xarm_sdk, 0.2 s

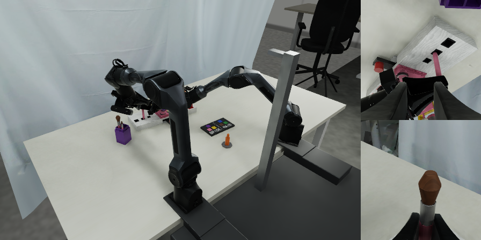R 505 162 104, 72 64 -26, 66 -75 0, 10. L 407 242 174, 35 -42 -84, 84 54 7, 22. Camera -481 634 722, 69 -48 -54, -58 -82 0
right.set_servo_cartesian([505.1, 162.2, 104.1, 179.6, -74.8, 41.8])
right.set_gripper_position(86)
left.set_servo_cartesian([407.0, 242.1, 174.2, 174.9, 32.8, 120.1])
left.set_gripper_position(190)

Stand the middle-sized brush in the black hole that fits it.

right.set_servo_cartesian([506.0, 163.8, 102.9, 180.3, -75.4, 40.9])
right.set_gripper_position(0)
left.set_servo_cartesian([407.0, 242.1, 174.1, 174.9, 32.7, 120.1])
left.set_gripper_position(197)
